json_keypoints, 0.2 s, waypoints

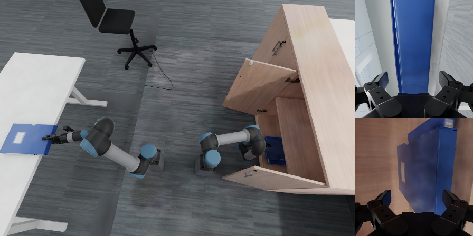R 279 -921 121, 0 -92 -40, 0 40 -92, 85. L -28 977 695, -28 96 0, 0 0 -100, 85. Camera -269 -6 1855, 41 4 -91, 11 -99 0
{"right": {"points": [278.5, -810.9, 169.1, 278.6, -941.7, 169.3, 278.5, -900.2, 73.4]}, "left": {"points": [5.8, 861.9, 695.6, -28.0, 976.9, 643.1, -27.8, 977.2, 747.7]}}

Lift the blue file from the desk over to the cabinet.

{"right": {"points": [278.2, -810.2, 169.3, 278.4, -941.2, 169.8, 278.3, -899.4, 73.4]}, "left": {"points": [4.0, 869.4, 694.5, -30.0, 984.5, 644.3, -29.6, 984.7, 744.8]}}
